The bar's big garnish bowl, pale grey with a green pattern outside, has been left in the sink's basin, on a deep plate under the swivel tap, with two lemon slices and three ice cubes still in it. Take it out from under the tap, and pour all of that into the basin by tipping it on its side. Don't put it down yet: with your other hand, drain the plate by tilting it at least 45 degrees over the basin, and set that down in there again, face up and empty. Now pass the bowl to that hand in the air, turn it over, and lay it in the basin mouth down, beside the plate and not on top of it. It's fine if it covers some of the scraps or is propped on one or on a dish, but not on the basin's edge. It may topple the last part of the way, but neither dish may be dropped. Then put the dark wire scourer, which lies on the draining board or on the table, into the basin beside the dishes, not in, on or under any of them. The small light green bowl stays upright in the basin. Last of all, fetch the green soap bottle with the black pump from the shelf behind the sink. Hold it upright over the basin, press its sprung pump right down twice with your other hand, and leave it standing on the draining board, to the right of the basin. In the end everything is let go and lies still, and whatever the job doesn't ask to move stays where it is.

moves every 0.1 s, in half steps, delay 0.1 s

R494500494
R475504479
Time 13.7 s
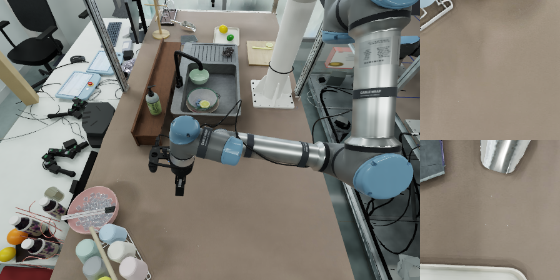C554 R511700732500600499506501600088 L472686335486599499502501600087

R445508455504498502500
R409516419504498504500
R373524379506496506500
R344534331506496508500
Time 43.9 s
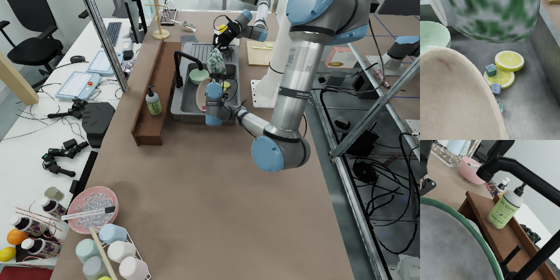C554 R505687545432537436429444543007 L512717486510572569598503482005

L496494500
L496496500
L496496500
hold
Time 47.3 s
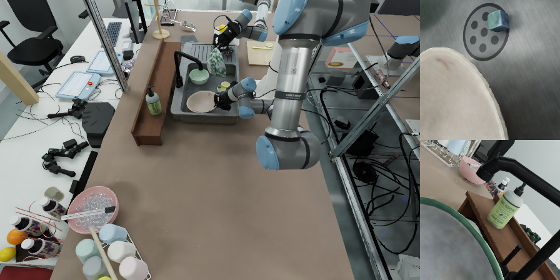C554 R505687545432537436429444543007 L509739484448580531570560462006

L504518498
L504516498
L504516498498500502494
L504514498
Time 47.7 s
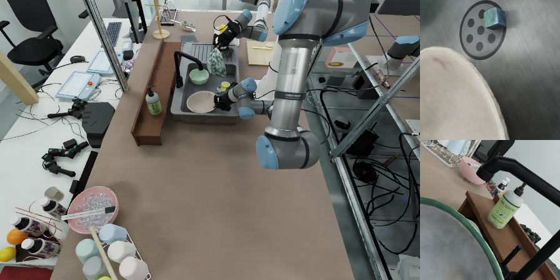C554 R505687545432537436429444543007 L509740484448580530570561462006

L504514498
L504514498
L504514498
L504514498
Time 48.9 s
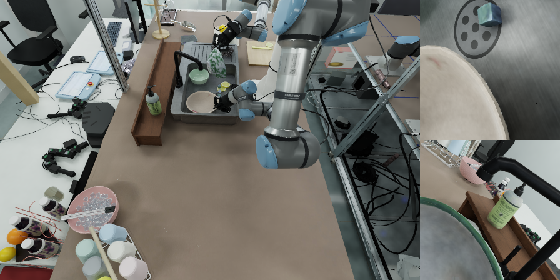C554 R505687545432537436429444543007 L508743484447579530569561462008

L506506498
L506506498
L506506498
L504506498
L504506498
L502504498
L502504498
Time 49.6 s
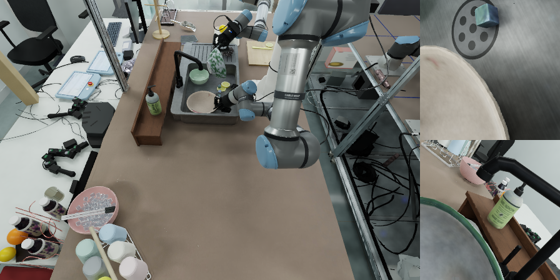C554 R505687545432537436429444543007 L509743484447579530569561461008

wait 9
L500502498498500500524
L500502498498500500524
L502500498498500500524
L502498498498500500524
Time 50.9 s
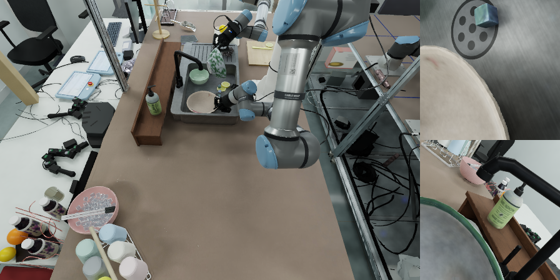C554 R505687545432537436429444543007 L509744483447580530569561461013

L504486498500500500519
L508476496
L512466493
L514460491
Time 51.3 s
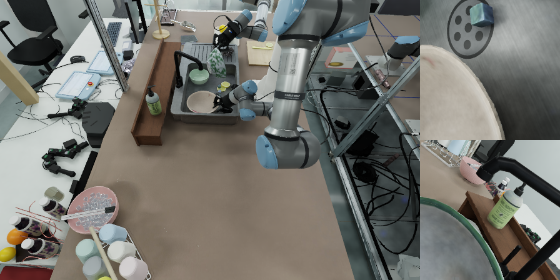C554 R505687545432537436429444543007 L510743483447580529569560461032

L516456491
L514452491502500500510
L512450493502500500510
L508450496502500500510
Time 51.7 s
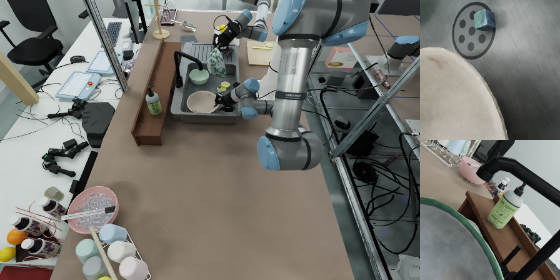C554 R505687545432537436429444543007 L512738482448580530569560461032

L506448498500500502510
L504448498500500502505
L502458500
L500470500
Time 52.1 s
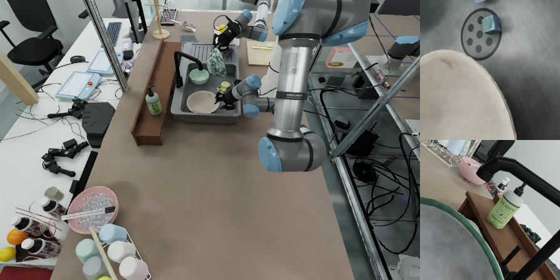C554 R505687545432537436429444543007 L513732481447580529569560461042

L498480500
L498488500
L498492500
L496494500
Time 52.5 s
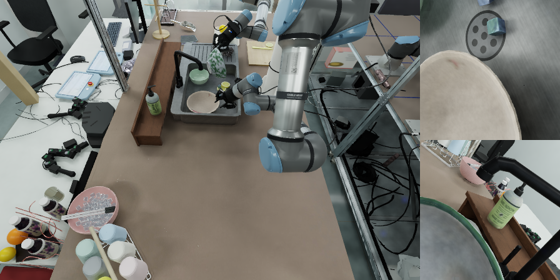C554 R505687545432537436429444543007 L513731481447580529569560460042

L496494500
L498496500
L498496500
hold
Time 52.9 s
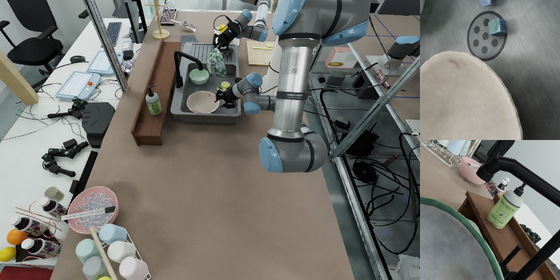C554 R505687545432537436429444543007 L513730481447580530569561461042

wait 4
L498502500
L496502496494500504500
L489504489485502511500
L483504481473502518500
L481502475461504526500
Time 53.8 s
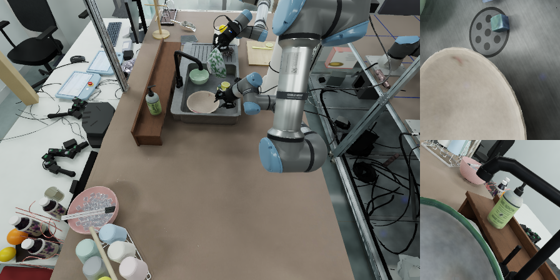C554 R505687545432537436429444543007 L512730480445579527567561459042

L476494469452508535500
L474482465440510542500
L474468465431516548500
L474452469421520555500
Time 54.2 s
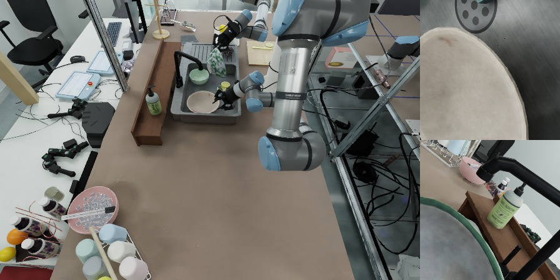C554 R505687545432537436429444543007 L509730477436575515559561446042

L479432477413526559500
L483414491408532563500
L492394508402538566500
L504378530400544568500
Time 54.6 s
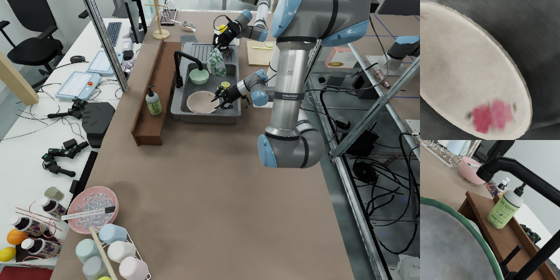C554 R505687545432537436429444543007 L505721473418557496536547419042

L515366553398550568500
L530360576398554568500
L544360600398558568500
L559366619402560566500
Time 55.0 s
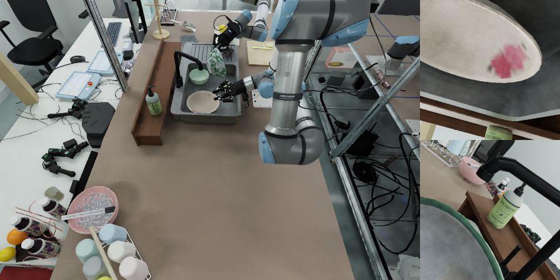C554 R505687545432537436429444543007 L507705479404529496508514401042

L574374634406562564500
L586388641411562559500
L594402643419560555500
L600418638429558550500
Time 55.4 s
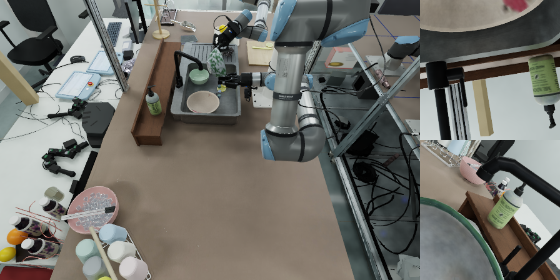C554 R505687545432537436429444543007 L514692492401507512487478403042

L598434629438552544500
L593448613448546537500
L579462592460538530500
L560474567471528522500
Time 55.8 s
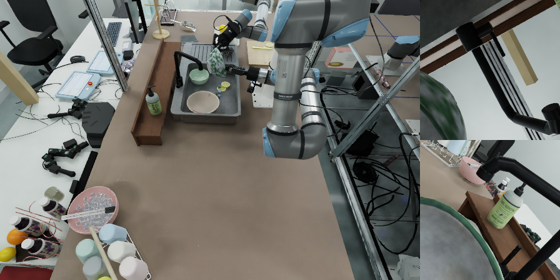C554 R505687545432537436429444543007 L525683507406495533474450418042

L541484544481518513500
L525492525488510509500
L515496513494506504500
L508498508
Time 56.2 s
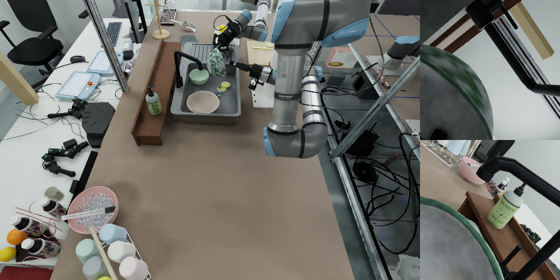C554 R505687545432537436429444543007 L530681513410491542471440426042

L504500504
L504500504
hold
hold
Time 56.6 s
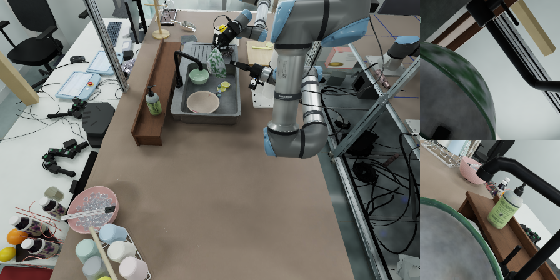C554 R505687545432537436429444543007 L531681514410491543471439426042

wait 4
L488502505
L479504509
L467506516
L461508518
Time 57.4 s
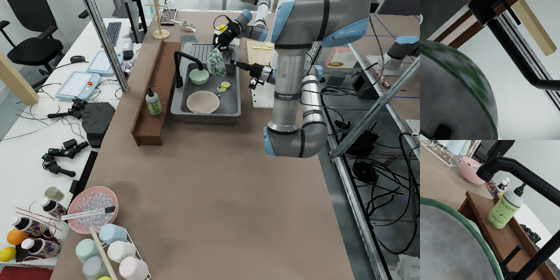C554 R505687545432537436429444543007 L530681515410491543470440426042

L461508518
L467508516
L469506514
L471504514
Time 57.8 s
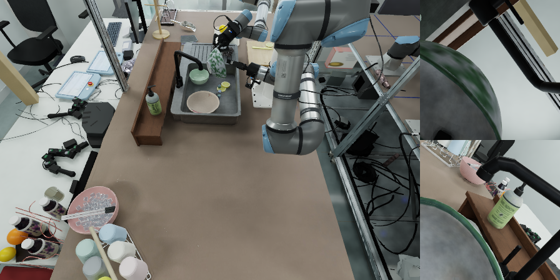C554 R505687545432537436429444543007 L526681517410491543470440426042

L471502514
L473502512
L475502511
L477502509
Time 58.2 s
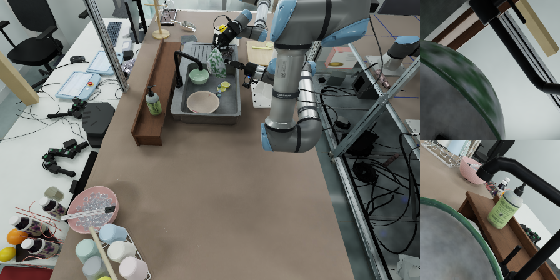C554 R505687545432537436429444543007 L523681519410491543470440426042

L479502509
L480500509
L480500507
L482500507
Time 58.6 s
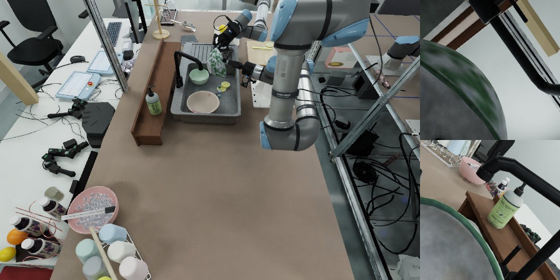C554 R505687545432537436429444543007 L520681520410491543470440426042

L484502505
L486502505
L488502505
L488502505
